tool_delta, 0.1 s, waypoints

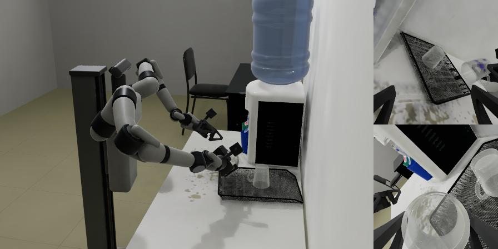R 182 719 1560, 53 22 82, 54 66 -52, 66. L 145 730 1862, 72 9 -69, -49 -64 -59, 86. Base. Camera 873, 0 34 94, 100 0 0

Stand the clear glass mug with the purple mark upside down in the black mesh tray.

R510514501490490492492 L516476488511503513495 B500500500
